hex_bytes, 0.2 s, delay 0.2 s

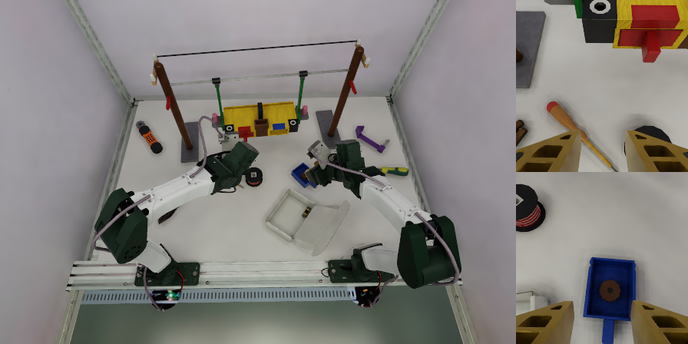R 175 833 487, -48 71 52, 72 -1 69, 35. L -94 790 504, -7 66 75, 99 -1 10, 29. Camera 950, -1 87 50, 100 1 0

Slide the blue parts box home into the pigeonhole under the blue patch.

7957F885A8017CC802A1F800800800800800800AE9
